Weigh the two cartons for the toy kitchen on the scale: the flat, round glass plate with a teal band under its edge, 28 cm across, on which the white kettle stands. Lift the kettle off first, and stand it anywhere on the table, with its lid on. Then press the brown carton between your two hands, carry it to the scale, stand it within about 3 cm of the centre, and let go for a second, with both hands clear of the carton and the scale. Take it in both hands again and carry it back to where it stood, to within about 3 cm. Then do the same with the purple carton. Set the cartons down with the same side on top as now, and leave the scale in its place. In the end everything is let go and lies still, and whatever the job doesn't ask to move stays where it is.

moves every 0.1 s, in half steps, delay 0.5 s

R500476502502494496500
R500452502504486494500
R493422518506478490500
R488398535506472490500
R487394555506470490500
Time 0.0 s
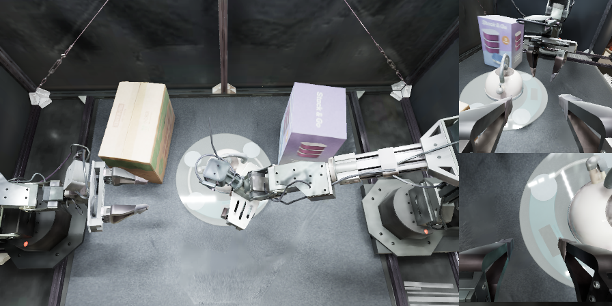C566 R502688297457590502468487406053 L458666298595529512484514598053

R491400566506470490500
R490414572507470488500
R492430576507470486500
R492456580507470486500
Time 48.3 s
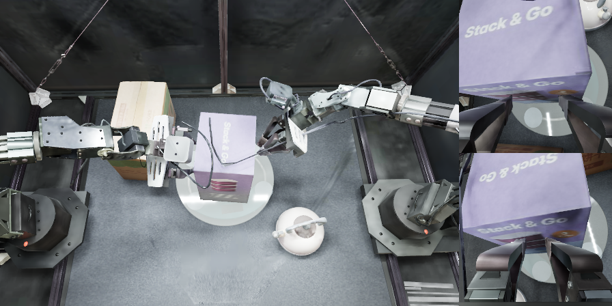C566 R519665325427566482494467406022 L483668322560577522507468594053

R506428508502500510500 L542418504501502486500
R525408525501500512500 L555398519503498482500
R544422532502500510500 L573408532503498480500
R557448529500498506500 L582426534503500482500
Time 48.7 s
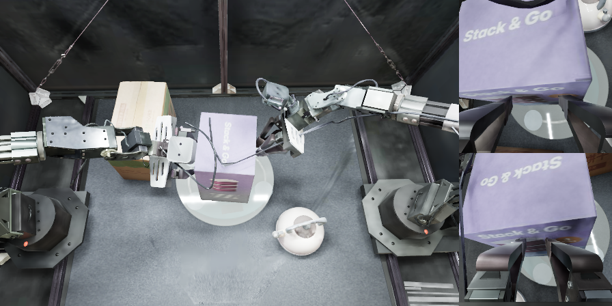C566 R518665325427566481494467406022 L484668322560577521507468594053

R563466525500496504500 L588440534503500484500
R541478512500494504500 L569446523503500484500
R544482508498494504500 L569450519503502484500
R554482511 L579446522505504484500
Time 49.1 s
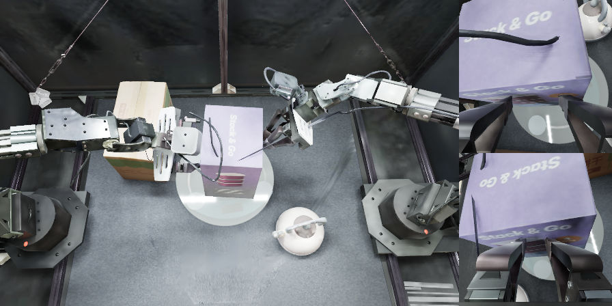C566 R522658328426565481494466406022 L489660324562576521506469595053

R563478517 L591442524505504484500
R542480510 L569448515503504484500
R542482508 L574448504503504484500
R550482508500492504500 L584446498505504484500
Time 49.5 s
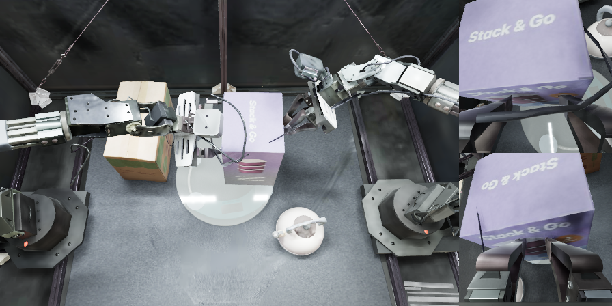C566 R533654334426565481494466406022 L499657330564574522503469595053

R561480513500492504500 L598442493505506482500
R542482508500492504500 L579444484505506482500
R540494510498496504500 L574452496503506484500
R545504514 L578460510503506484500
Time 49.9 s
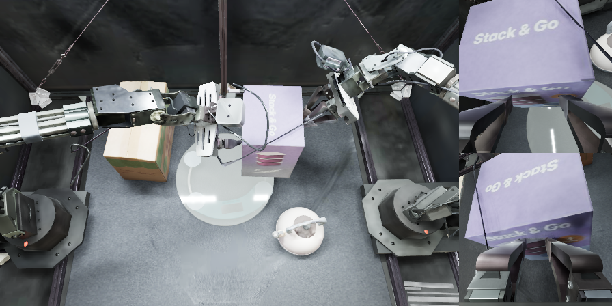C566 R544652338427565481494466406022 L510655335566572521503469595053

R555512519498500502500 L583464524503506484500
R538512510 L563460517503506484500
R530526509496502502500 L557472517503508486500
R529544511496504502500 L561482517503512486500
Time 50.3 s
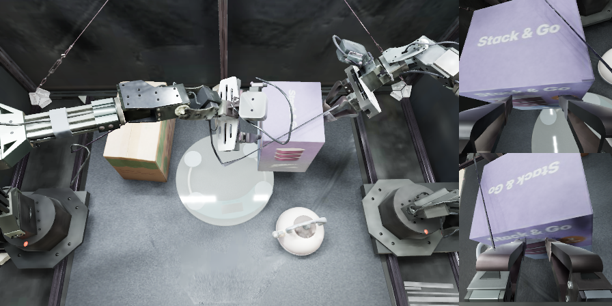C566 R555652341428566479495465406022 L522655338567571521503469595053

R535552518496506502500 L567492519503514486500
R525558515496504502500 L561496515503510486500
R515560513496502502500 L554494511505508484500
R504550506 L544484496505506484500
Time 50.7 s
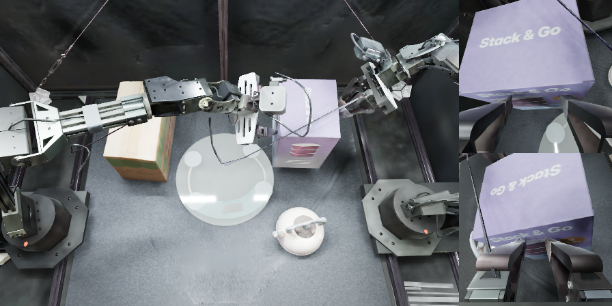C566 R565655345429567481493466406022 L532658343569570519505469595053

R498542502 L537486484503506488500
R490528498 L527492477502504492500
R488520493 L521498475500504496500
R510512492496498500500 L493488484502502498500
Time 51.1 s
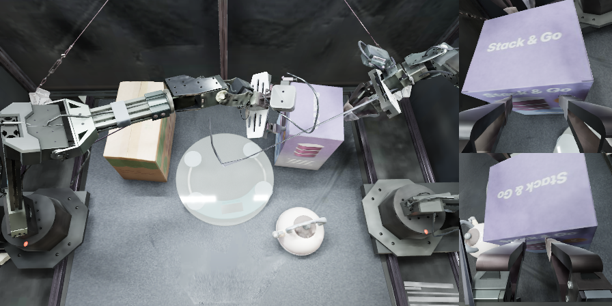C566 R573664349429568484488466407022 L539667350570570516510469595053

R532508494498500498500 L466478492502502500500
R538494500502498498500 L465492484502502504500
R536482508504498498500 L473488483502502502500
R526450507 L477446485
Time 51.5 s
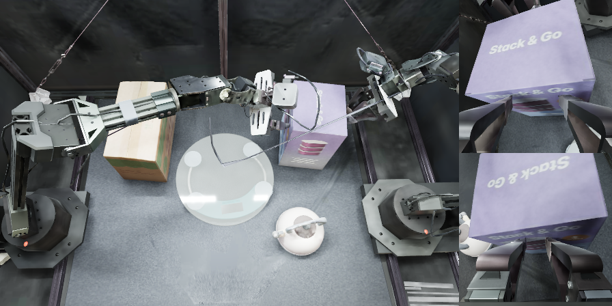C566 R575671350429569484487465407022 L541668353572567516509468594053

R524422509 L477400487
R524406507 L477364489504502492500
R524402507 L476356491502500492500
R516436503 L486384495504500490500
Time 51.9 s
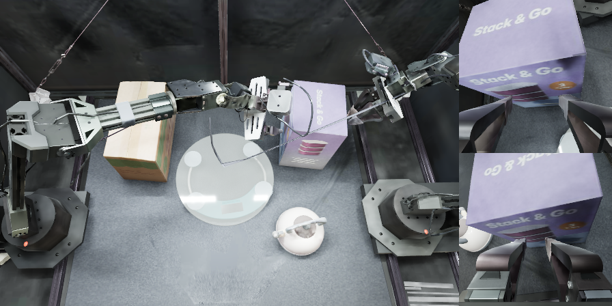C566 R580671350430570485486466407022 L537674351569571515512469594053

R508468502 L494416498504500490500
R502490502 L500440498504500490500
R500494502 L502444500504498490500
R500496502 L502444500504498490500
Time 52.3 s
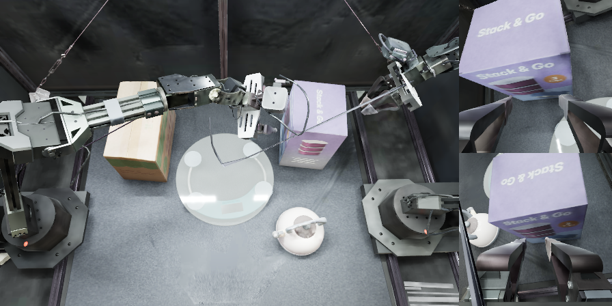C566 R584659352430570485487467407022 L533667349567573513514470594053

R500496502 L502444498504500490500
L502456496502500492500
L502474498
L502488496
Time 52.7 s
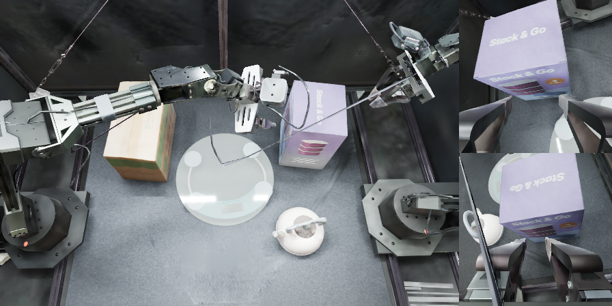C566 R585653352431570485487467406022 L531661349567573513514470594053

L500494498
hold
hold
hold
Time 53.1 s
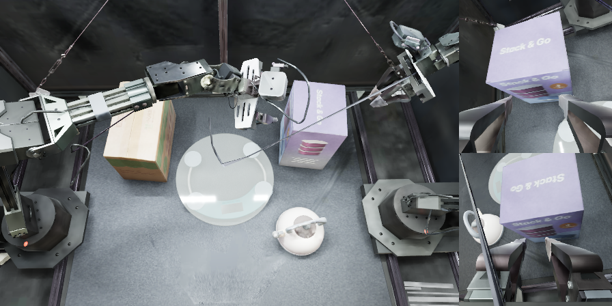C566 R585653352431570485488467406022 L531655349569571515512468594053

hold
R500500500500500500531
R498500500500500500531
R500500500500500500518
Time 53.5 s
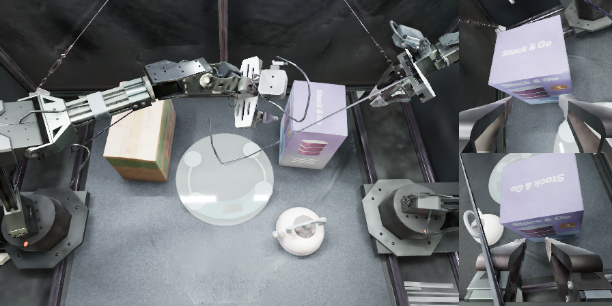C566 R586653352431570485488467406022 L531654349570570515512468594053

hold
hold
hold
hold
hold
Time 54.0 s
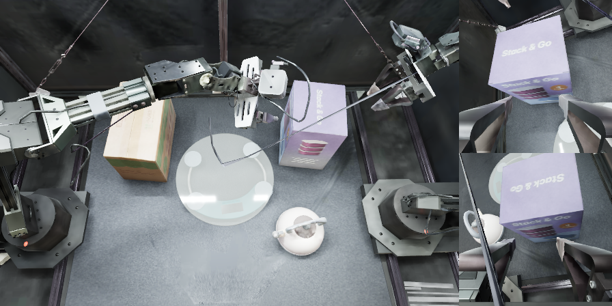C566 R585653352430570484488467406050 L531654349570570515512468594053

hold
hold
hold
hold
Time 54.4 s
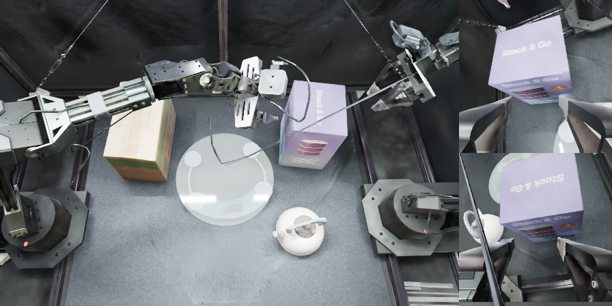C566 R585653352430570484488467406052 L531654349570570515512468594053

hold
hold
hold
hold
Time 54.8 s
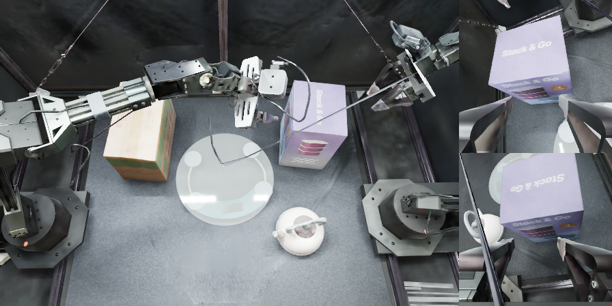C566 R585653352430570484488467406052 L531654349570570515512468594053

hold
hold
hold
hold
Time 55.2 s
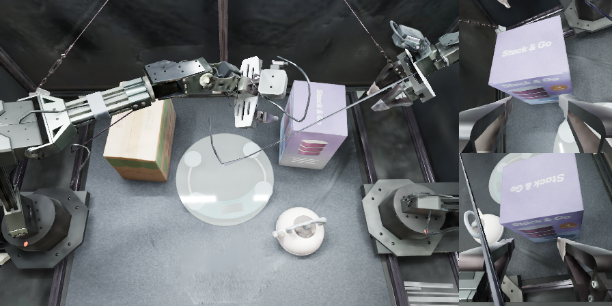C566 R585653352430570484488467406052 L531654349570570515512468594053

done
